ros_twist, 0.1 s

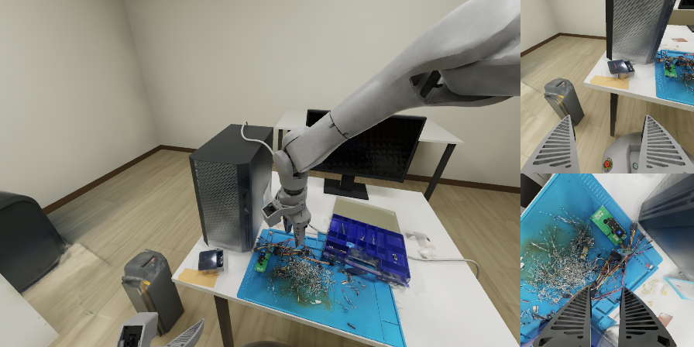R 405 -89 93, 20 -11 -97, 88 46 13, 52. L 147 233 67, 76 2 -65, 2 -100 -1, 119. Base. Camera -115 24 641, 87 0 -50, 0 -100 0

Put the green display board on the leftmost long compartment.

right_twist: {linear: {x: -0.026, y: 0.037, z: -0.010}, angular: {x: -0.07, y: 0.00, z: 0.30}}
right_gripper: {position: 0.052}
left_twist: {linear: {x: 0.000, y: 0.000, z: 0.000}, angular: {x: 0.00, y: 0.00, z: 0.00}}
left_gripper: {position: 0.119}
cmd_vel: {linear: {x: 0.000, y: 0.000}, angular: {z: 0.00}}
